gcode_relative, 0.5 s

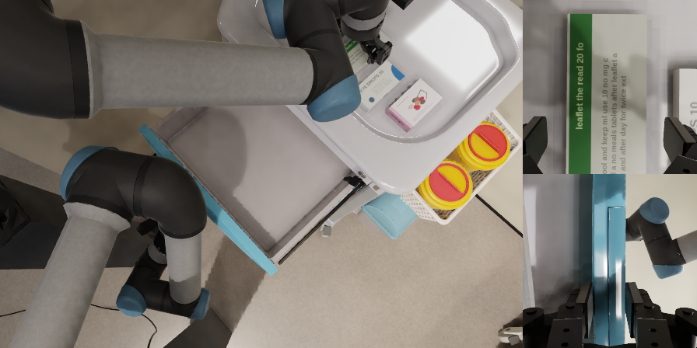R 322 15 -156, 77 0 64, -64 -2 77, 23. L 804 -5 55, 25 0 -97, 1 -100 0, 76. Camera 350 -197 755, 16 17 -97, 73 -68 0

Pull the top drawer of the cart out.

T1 G91 G1 X-4.5 Y0.2 Z0.1 A0.0 B0.0 C0.0 S22.9
T2 G91 G1 X0.0 Y0.0 Z0.0 A0.0 B0.0 C0.0 S76.2
